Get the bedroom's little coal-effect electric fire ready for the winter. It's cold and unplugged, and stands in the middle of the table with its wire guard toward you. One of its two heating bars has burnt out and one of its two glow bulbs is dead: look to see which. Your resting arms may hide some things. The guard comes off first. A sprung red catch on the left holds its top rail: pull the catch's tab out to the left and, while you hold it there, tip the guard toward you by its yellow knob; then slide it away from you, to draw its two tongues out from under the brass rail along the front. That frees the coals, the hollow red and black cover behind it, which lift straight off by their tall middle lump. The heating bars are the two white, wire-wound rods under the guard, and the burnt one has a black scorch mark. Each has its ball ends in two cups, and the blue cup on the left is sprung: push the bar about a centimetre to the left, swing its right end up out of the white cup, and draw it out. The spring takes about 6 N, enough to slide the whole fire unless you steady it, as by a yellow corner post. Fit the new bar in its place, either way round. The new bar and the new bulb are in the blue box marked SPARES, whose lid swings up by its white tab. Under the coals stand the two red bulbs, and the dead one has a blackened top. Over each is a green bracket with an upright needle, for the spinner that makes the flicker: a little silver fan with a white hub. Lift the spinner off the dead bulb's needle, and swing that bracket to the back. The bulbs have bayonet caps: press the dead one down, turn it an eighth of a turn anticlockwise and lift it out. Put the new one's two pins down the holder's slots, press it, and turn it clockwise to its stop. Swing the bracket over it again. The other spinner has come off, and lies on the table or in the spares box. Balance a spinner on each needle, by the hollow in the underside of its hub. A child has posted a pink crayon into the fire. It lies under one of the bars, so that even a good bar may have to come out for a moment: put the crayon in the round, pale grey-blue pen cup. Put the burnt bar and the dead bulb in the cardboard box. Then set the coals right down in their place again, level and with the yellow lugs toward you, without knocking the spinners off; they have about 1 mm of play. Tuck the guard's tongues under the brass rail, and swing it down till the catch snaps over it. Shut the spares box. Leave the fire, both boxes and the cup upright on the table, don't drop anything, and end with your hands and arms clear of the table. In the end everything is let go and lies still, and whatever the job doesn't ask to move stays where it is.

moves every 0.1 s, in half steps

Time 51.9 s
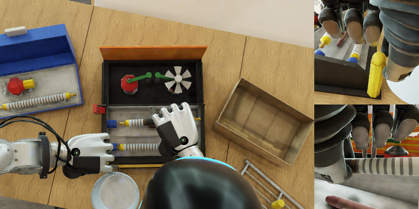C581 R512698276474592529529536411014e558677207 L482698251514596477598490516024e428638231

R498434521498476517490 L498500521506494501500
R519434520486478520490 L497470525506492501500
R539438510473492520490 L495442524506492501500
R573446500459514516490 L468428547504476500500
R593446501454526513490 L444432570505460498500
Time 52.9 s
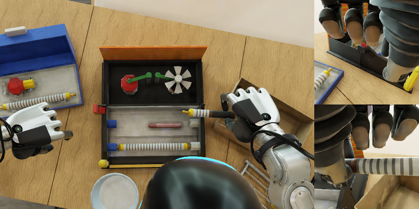C581 R546682277469595496513500401014e575662210 L461685265522596482581492558025e423624226

R643514503517498466491 L425502586518430500500
R624522507523494467491 L433510579520430501500
R601524511525494472491 L431514573521430502500
R564512511518498482491 L433520570521430502500
R537502507509500491491 L432522567521430502500
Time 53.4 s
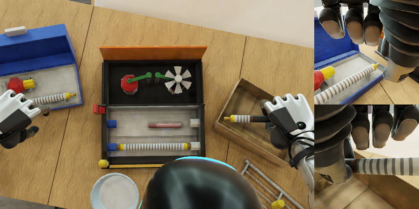C581 R565689277488599505518507402014e578656203 L451690275530595501546484587025e424630220

R517490506506502496491 L430524562519430502500
R514490507 L429524559518432504500
R514488507 L435526551515442505500
R513490506 L441528540513452506500
R511490505 L449532527507468508500
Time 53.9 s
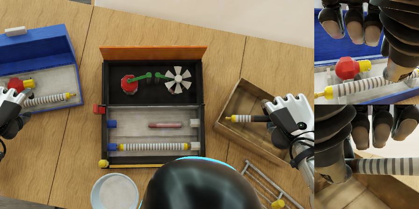C581 R565689277488599506519508402014e578656203 L444697284529594521510475596025e428639217

R513490506 L458534517505480509500
R513490506 L465522512503490508500
R513490506 L470510508503492508500
R513490506 L474500507503494508500
R513490506 L477496511503494508500
